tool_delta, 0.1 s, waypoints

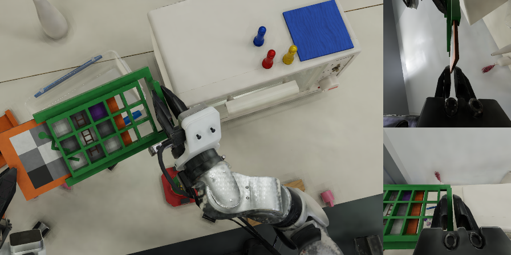R -45 571 198, -50 2 86, 85 19 49, 9. L -236 557 85, 45 -21 87, -43 81 41, 4. Camera 819, 0 97 26, 100 0 0

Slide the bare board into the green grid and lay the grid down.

R499497499502500501491 L503499506500498502496
